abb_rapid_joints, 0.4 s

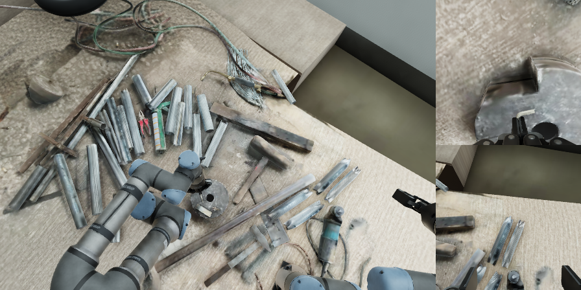R joints -72 -58 -93 -89 81 16, 373 -421 545, 52 1 -86, -1 -100 -1, 87. L joints -88 -54 -148 -80 81 -41, 167 188 92, -18 -17 -97, 68 -73 0, 3. Camera 52 37 1258, 29 14 -95, 45 -90 0
T_ROB_R: MoveAbsJ [-71.7,-57.8,-93.2,-89.2,81.1,16.2], vmax, fine, tool0;
T_ROB_R: g_MoveTo 87.1;
T_ROB_L: MoveAbsJ [-88.3,-53.6,-147.6,-79.7,80.6,-40.8], vmax, fine, tool0;
T_ROB_L: g_MoveTo 2.9;

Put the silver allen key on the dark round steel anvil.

T_ROB_L: MoveAbsJ [-88.6,-54.4,-148.8,-77.7,80.5,-41.1], vmax, fine, tool0;
T_ROB_L: g_MoveTo 13.7;
